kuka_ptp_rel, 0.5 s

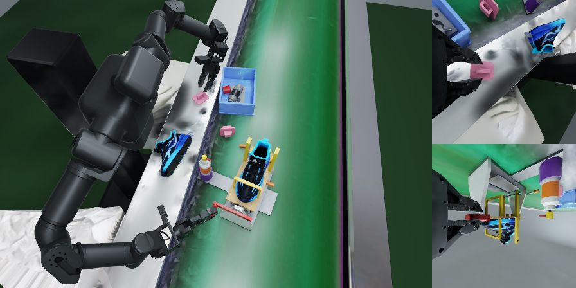R joints 33 -62 11 -106 55 -15 -38, 354 -215 171, 72 69 0, -1 0 100, 20. L joints 58 73 32 -80 -3 -64 -74, 119 475 96, -30 -40 -87, -80 60 0, 41. Camera 441 -513 1197, -13 50 -86, 97 24 -1

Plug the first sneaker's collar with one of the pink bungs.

R: GRIP(0.0)
L: PTP_REL {A1 -3.13, A2 -0.42, A3 -5.40, A4 -0.52, A5 -5.26, A6 1.42, A7 5.45}
L: GRIP(40.1)
